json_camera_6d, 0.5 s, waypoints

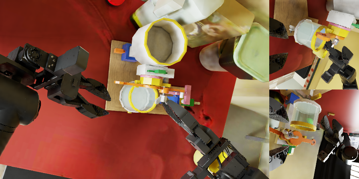R 82 31 756, -69 -71 -12, 15 3 -99, 59. L -75 43 787, 66 41 63, -9 88 -47, 35. Camera 868, 37 -1 -93
{"right": {"position": [0.082, 0.031, 0.756], "rotation": [-0.709, 0.699, -0.091, 0.152, 0.025, -0.988], "gripper": 0.059}, "left": {"position": [-0.075, 0.043, 0.787], "rotation": [0.744, -0.255, -0.618, -0.090, 0.878, -0.471], "gripper": 0.035}}

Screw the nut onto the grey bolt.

{"right": {"position": [0.083, 0.032, 0.749], "rotation": [-0.662, 0.738, 0.127, -0.172, 0.014, -0.985], "gripper": 0.061}, "left": {"position": [-0.075, 0.043, 0.787], "rotation": [0.744, -0.255, -0.618, -0.090, 0.878, -0.471], "gripper": 0.035}}
